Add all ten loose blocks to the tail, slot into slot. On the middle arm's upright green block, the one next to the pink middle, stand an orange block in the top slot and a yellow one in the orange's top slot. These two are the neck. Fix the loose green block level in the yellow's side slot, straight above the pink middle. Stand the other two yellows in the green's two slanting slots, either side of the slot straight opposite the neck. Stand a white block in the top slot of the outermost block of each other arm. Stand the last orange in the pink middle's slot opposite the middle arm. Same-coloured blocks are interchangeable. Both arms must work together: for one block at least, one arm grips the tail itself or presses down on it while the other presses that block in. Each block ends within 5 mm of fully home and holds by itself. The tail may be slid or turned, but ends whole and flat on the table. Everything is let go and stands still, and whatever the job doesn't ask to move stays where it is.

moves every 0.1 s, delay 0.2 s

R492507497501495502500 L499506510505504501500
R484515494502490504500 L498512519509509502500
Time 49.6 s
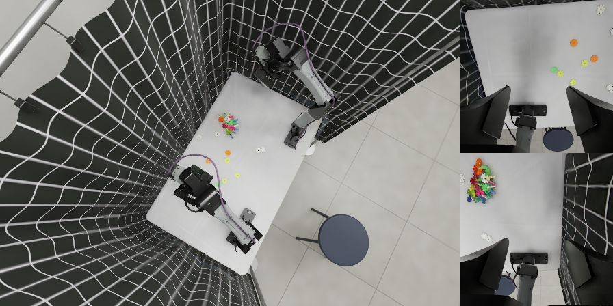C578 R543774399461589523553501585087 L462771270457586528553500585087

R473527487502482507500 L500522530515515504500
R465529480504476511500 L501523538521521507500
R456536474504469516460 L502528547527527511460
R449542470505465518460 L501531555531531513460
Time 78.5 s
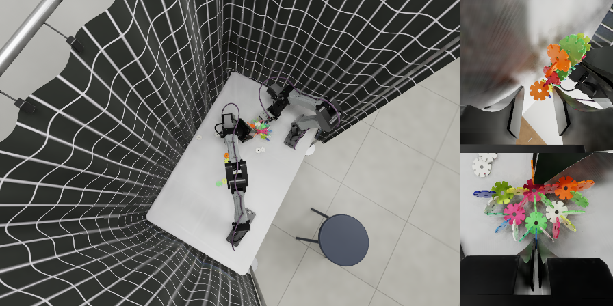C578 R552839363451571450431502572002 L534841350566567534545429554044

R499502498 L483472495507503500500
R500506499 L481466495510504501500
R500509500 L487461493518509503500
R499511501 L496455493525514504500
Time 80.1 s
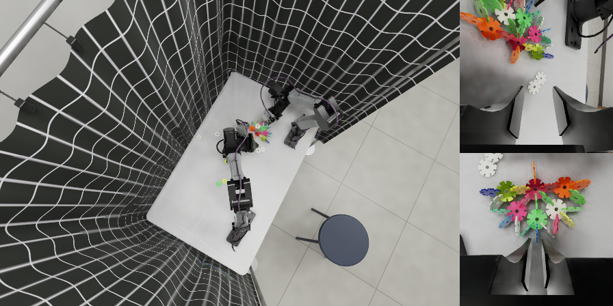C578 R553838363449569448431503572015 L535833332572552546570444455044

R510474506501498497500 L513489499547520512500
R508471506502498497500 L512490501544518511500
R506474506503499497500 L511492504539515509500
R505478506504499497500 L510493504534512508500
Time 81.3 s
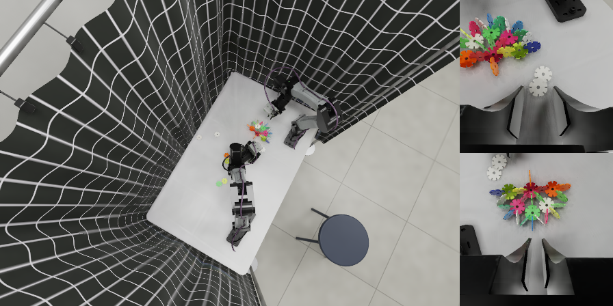C578 R555826367449570449431501572015 L540840326576539552558496419044

R503500502 L504496501504503499500
L503497501503502499500
L502498500
hold
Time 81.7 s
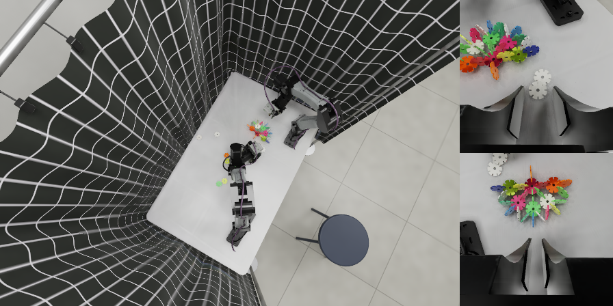C578 R556826367451572450430502572015 L541839327578536551556498417044

hold
hold
hold
L500506500499498500500
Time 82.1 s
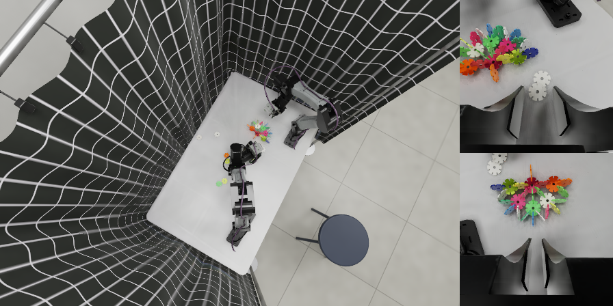C578 R556826368451572451430502572015 L542839327578535551555499417044

L500510501
L500513501499497500500
L499511502499497500500
L498508503499497500500
L498507505500497501500
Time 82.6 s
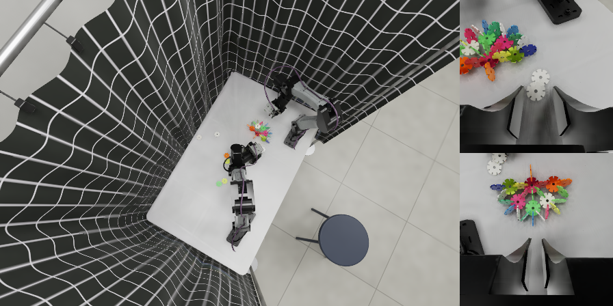C578 R556826368451572451430502572015 L542842326579535551555499416044

L497509503498496501500
L497510501496496501500
L496509500496496501500
L496508500496496501500
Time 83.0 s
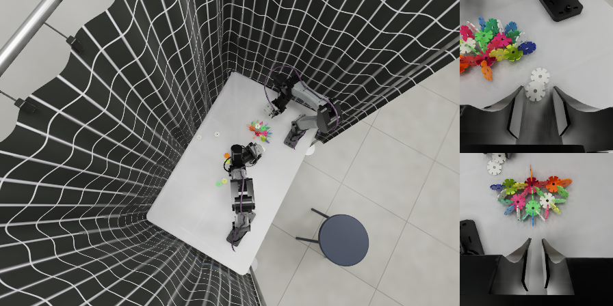C578 R556826368451572451430502572015 L543844326579535551555499416044

L496508500496496501500
L496508500496496501500
L496508500496496501500
L496508500495496501500
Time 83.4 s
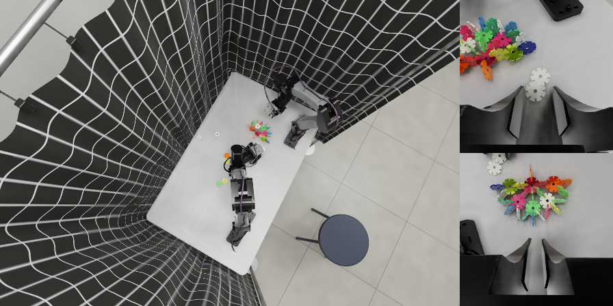C578 R556826368451572451430502572015 L543844326579535551555500416044

L496508499496496501500
L496508499496496501500
L497507499496497501500
L497507499496497501500
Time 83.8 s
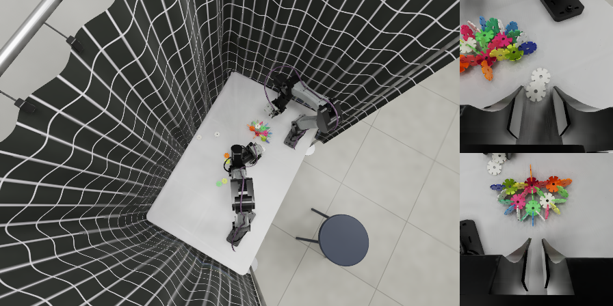C578 R556826368451572451430502572015 L542844326578535552555499417044

L497507498496498501500
L497507498496498501500
L498507498497498501460
L497507498497498501460
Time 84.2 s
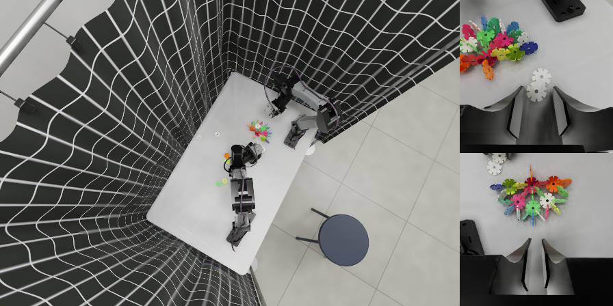C578 R556826368451572451430502572015 L542844327578535552556499417044

L499507496496499500471
L499506495496500500471
L499506496497500500471
R502498503501506496500 L501493502503501499490
R504495507502511491500 L503481508508503498490
R505490512504518487500 L503477506507503499490
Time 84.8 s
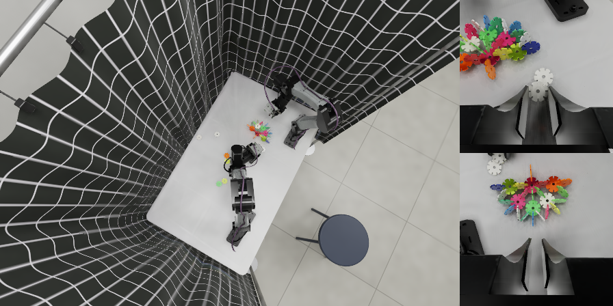C578 R556826368451572451431502572015 L542844327577535553557500418030

R507487517508523484500 L502473504505502499490
R507487516508523486500 L500465504505502501490
R506489515508523488500 L499457505505501504490
R505493513507519491500 L501458508506502514490
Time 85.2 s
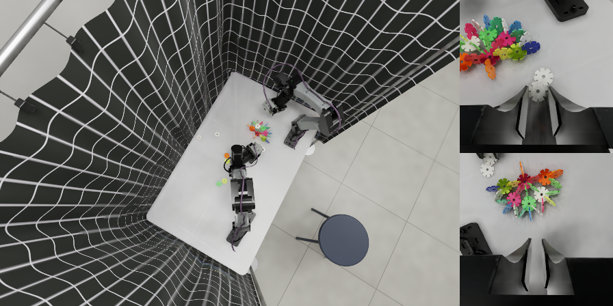C578 R556821371451578462445506583015 L542844326576537553558498418030

R503495512507514493500 L504459513508503523490
R502498510506509496500 L508463515509508532490
R500499510506505497500 L508469514508510538490
R499499509505503499500 L506472513507514541490
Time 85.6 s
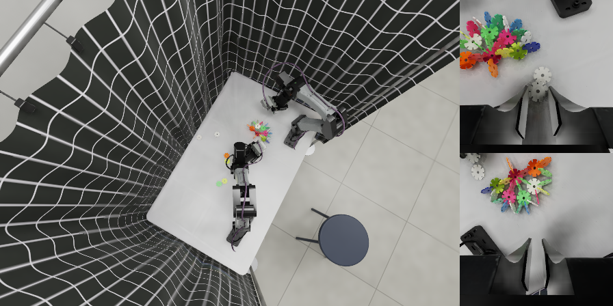C578 R558819372452583471458508591015 L543839327568552551558505418030

R499499508506502499500 L503473511506516542490
R498499508506501500500 L502473511505519541490
R498499508506501500500 L501479510503520540490
R498499508506501500500 L500486508500522539490
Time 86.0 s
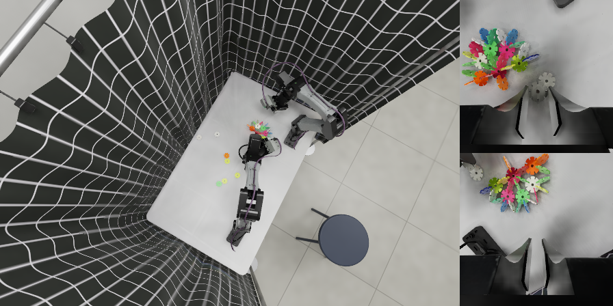C578 R558820372452583472460508591015 L546834331548576544539526412030

R499499507505501500500 L500487506499524539490
R499500505503500500500 L500484507499526537490
R499500503 L501481508499527536490
L502480509498528535490
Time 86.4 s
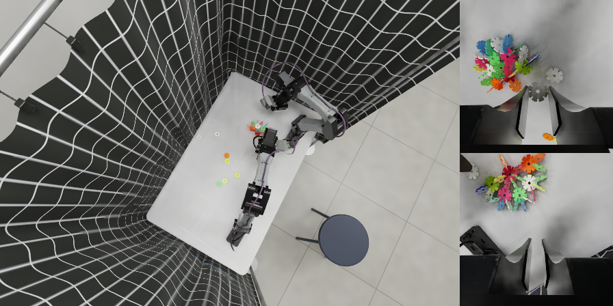C578 R558819374453585475461505592015 L548835332522592532508531405030

L502480509497529534490
L503480508496529534490
L503481508495530533490
L503482508495528529490
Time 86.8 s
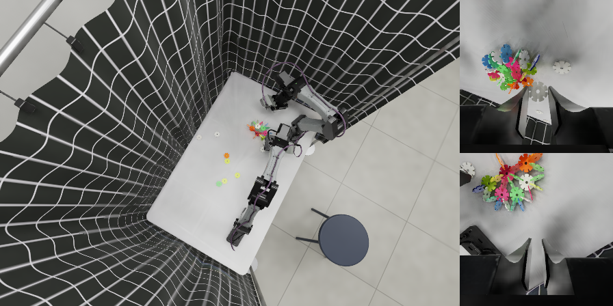C578 R558819374452585476461504592015 L550833335496597524473523406030

L503483507495526526490
L502486507496522521490
L504488507497519517490
L504492506498515512490
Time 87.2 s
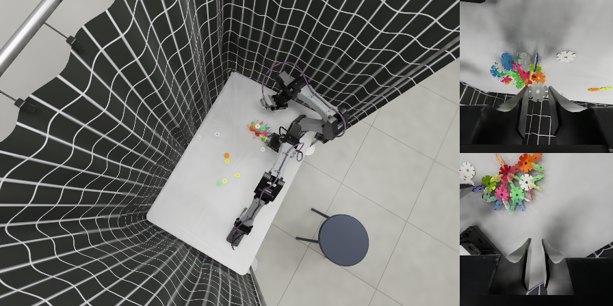C578 R558819374452585476461504592015 L551833337474594522448505415030

L505495506499511508490
L505493506500508503490
L505490506501506501490
L506487506502504499490
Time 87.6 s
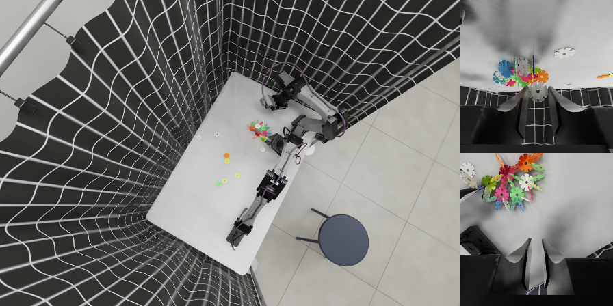C578 R558819374453585476461504592015 L551835337465591521440495420030

L506487506502504498490
L506487505502504498490
L507487505502504498490
L506488505502503498490
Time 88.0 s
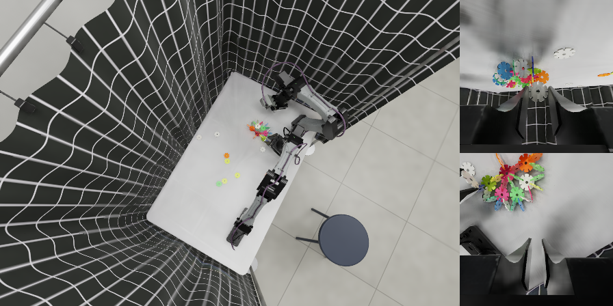C578 R558819374453585476461504592015 L551835337464591521439494421030

L505489504502502498490
L503492501
L501495499
L501496499
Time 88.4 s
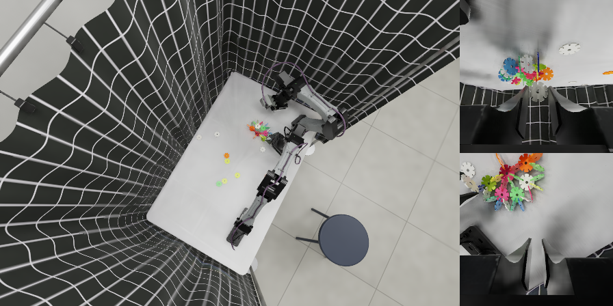C578 R558819374453585476461504592015 L552833339466591523437496423030

L501496500
L501496500
L501496500
L501496500
L501496500
L501496500
L501496500
L501497500
L500498500
hold
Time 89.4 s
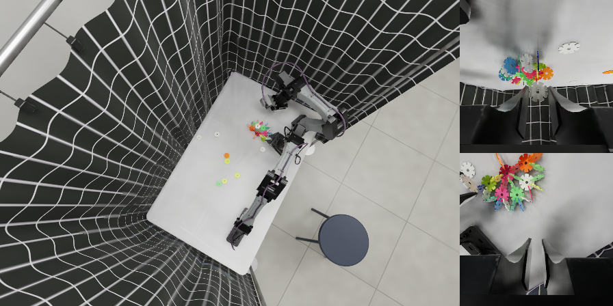C578 R558819374453585476461504592015 L552833339466591523436496423030

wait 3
L502504498
L503505497
L505508495499500500490
L505510494
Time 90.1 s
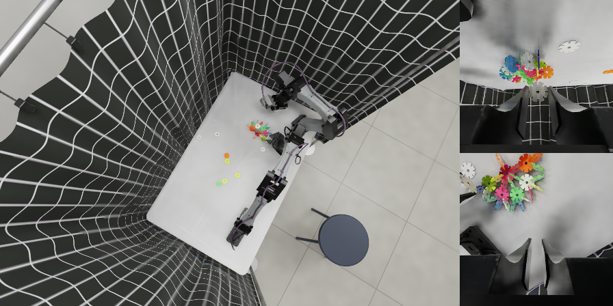C578 R558819374453585476461504592015 L553832339467591524436497423030

L503512495
L501515497
L500512499
L500510500
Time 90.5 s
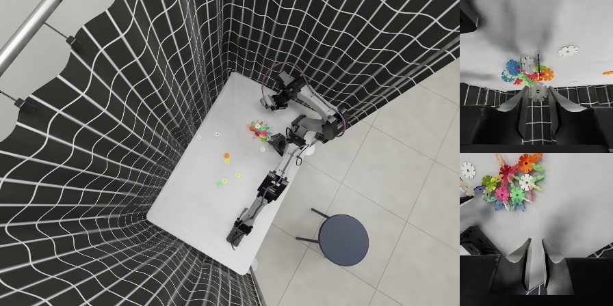C578 R558819374452585476461504592015 L554833337467591523435495424030

L500509501
L500509502
L501508502
L501508502
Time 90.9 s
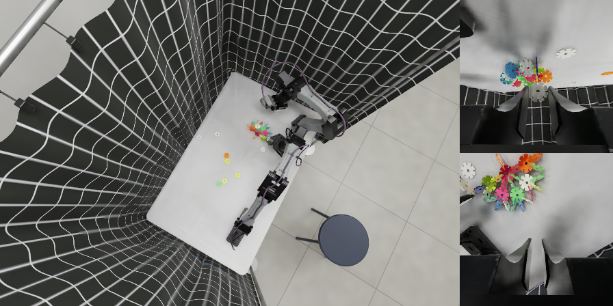C578 R558819374452585476461504592015 L554834337466591522435494424030

L500507501
L500506501
L500504501
L500502501
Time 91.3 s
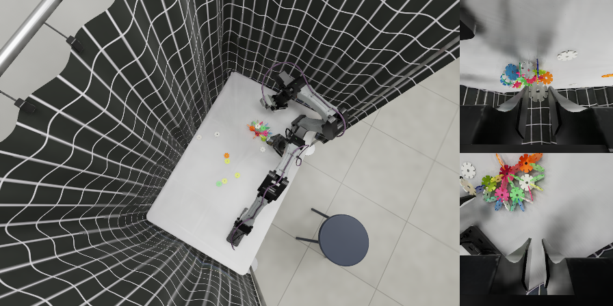C578 R558819374452585476461504592015 L554835337467591523436496423030

L500502500
L499502500
L499502500
L499502500
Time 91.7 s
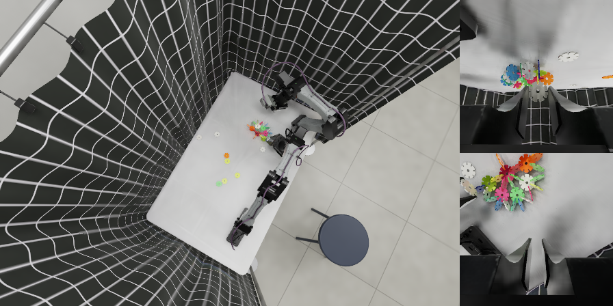C578 R558819374452585476461504592015 L554835337467591523436497423030

hold
L500502499
L499502500
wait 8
L500502499500501500490
L500503499501500499490
L499505500
L500503501
L502500502
L502501502
hold
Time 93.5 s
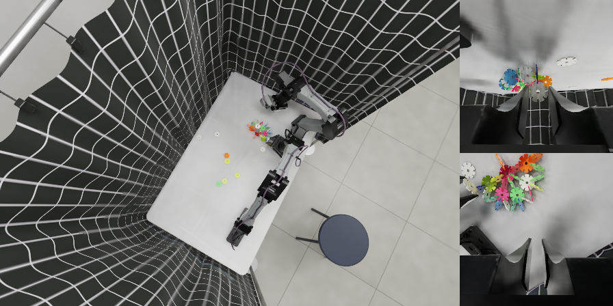C578 R558819374452585476461504592015 L554838337467591523436496423030

hold
L501498501
hold
L501498500
